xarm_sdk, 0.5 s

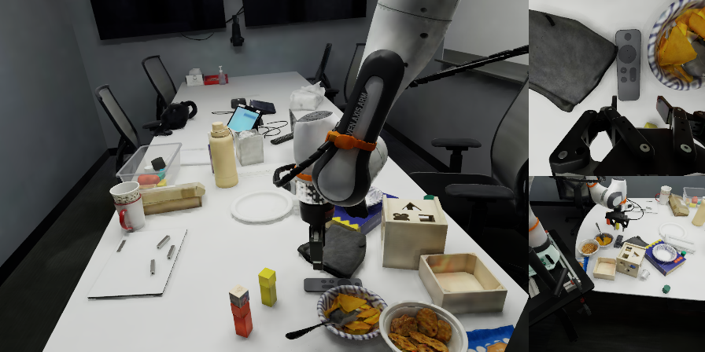R 514 10 93, 0 -1 -100, -58 81 -1, 61. Camera 86 540 625, 68 -61 -42, -70 -71 -8
arm.set_servo_cartesian([514.4, 9.6, 93.0, -179.7, -0.4, -144.3])
arm.set_gripper_position(588)

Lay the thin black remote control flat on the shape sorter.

arm.set_servo_cartesian([517.2, 5.6, 74.0, -180.0, -0.1, -141.5])
arm.set_gripper_position(592)
